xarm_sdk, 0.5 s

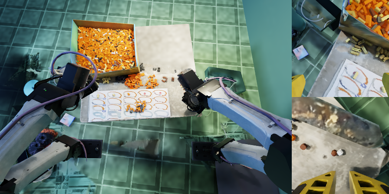R 216 -203 41, 11 -12 -99, -68 -73 1, 15. L 247 286 130, 42 28 -86, 55 -83 0, 94. Camera 60 -4 725, 25 2 -97, 2 -100 -1
right.set_servo_cartesian([215.6, -203.5, 41.2, 179.5, -9.1, -43.1])
right.set_gripper_position(137)
left.set_servo_cartesian([246.9, 285.7, 129.7, -179.8, -30.6, 33.4])
left.set_gripper_position(844)

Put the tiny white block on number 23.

right.set_servo_cartesian([216.4, -201.1, 25.4, 179.9, -9.1, -43.1])
right.set_gripper_position(129)
left.set_servo_cartesian([246.9, 285.6, 129.7, -179.8, -30.6, 33.4])
left.set_gripper_position(849)
